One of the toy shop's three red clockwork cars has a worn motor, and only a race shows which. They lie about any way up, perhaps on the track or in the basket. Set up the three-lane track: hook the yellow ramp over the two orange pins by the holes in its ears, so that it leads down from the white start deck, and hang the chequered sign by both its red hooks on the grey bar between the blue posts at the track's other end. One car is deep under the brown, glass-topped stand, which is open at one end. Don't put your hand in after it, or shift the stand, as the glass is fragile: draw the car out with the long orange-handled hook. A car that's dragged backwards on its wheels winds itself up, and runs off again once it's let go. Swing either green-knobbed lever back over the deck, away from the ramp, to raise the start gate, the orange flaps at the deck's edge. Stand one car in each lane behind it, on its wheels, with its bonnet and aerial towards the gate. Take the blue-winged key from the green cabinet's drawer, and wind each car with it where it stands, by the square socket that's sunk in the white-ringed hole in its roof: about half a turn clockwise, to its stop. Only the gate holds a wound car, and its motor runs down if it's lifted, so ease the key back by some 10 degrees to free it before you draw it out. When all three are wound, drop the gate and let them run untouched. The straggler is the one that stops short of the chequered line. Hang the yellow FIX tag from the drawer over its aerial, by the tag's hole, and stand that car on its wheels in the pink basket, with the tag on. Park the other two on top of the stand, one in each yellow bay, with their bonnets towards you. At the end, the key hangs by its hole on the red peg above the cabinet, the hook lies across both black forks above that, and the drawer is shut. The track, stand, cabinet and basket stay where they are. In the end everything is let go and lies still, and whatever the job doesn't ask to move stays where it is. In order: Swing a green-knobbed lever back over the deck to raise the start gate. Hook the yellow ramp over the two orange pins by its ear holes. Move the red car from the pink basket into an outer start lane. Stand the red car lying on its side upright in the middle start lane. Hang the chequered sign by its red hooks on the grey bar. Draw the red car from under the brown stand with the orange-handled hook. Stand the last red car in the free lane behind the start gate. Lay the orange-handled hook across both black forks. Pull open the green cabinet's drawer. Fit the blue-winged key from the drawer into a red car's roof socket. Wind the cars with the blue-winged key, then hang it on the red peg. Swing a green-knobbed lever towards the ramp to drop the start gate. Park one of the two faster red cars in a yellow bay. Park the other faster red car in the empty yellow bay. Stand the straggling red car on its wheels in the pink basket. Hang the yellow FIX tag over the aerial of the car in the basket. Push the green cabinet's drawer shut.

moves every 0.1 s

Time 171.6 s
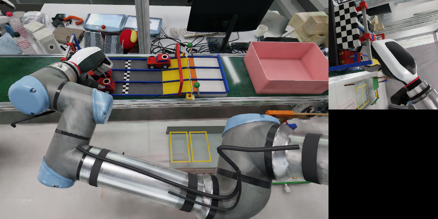C559 R441645369510599501497500600037 L377590388598484512488500599054

R501500500500500500470
R501500500500500500470
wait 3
R503485500
R506470501
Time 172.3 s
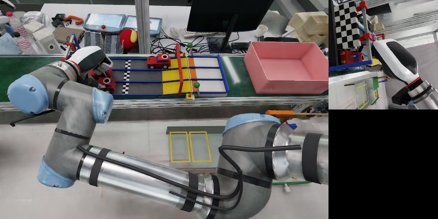C559 R442642368511599501497500600038 L377590388598484512488500599054

R513462498500498500490
R517465496500496500490
R533477486500487500490
R547487480500480500490
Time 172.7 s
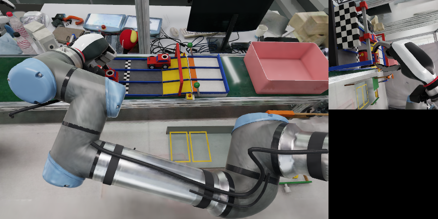C559 R448631367510599501491500600038 L377590388598484512488500599054

R561497472500474500490
R564499471500472500490
R567501469500471500490
R567502469501470500490
